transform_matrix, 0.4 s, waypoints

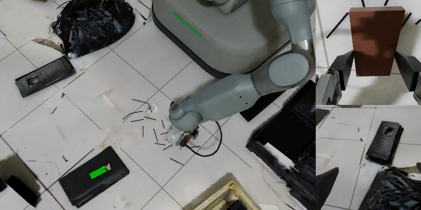R 299 -330 233, 78 23 -58, 27 -96 -2, 101. L 299 286 40, -26 -7 -96, 20 -98 2, 54. Camera 787 575 1288, -34 -32 -88, -73 68 4
right matrix: 0.566 0.265 0.780 0.299 0.138 -0.964 0.228 -0.330 0.813 -0.022 -0.582 0.233; gripper: 0.101
left matrix: 0.944 0.196 -0.264 0.299 0.183 -0.980 -0.072 0.286 -0.273 0.020 -0.962 0.040; gripper: 0.054

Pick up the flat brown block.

left matrix: 0.959 0.083 -0.269 0.301 0.079 -0.997 -0.027 0.356 -0.271 0.004 -0.963 0.040; gripper: 0.047
